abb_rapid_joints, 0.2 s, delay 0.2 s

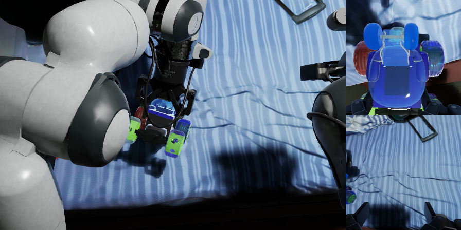R joints -5 -63 -6 -160 1 123 -10, 346 -299 376, 46 4 -89, 1 -100 -3, 90. L joints -14 26 -15 -106 2 91 -8, 382 35 125, -59 25 -76, -39 -92 0, 75. Camera -61 34 1095, 43 -3 -90, -7 -100 0
T_ROB_R: MoveAbsJ [-4.8,-62.9,-6.4,-160.3,0.9,123.2,-10.1], vmax, fine, tool0;
T_ROB_R: g_MoveTo 89.6;
T_ROB_L: MoveAbsJ [-13.9,25.7,-15.0,-106.5,2.2,90.7,-8.3], vmax, fine, tool0;
T_ROB_L: g_MoveTo 75.4;

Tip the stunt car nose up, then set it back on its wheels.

T_ROB_L: MoveAbsJ [-12.4,7.0,-15.9,-130.6,0.5,117.7,-5.9], vmax, fine, tool0;
T_ROB_L: g_MoveTo 35.4;
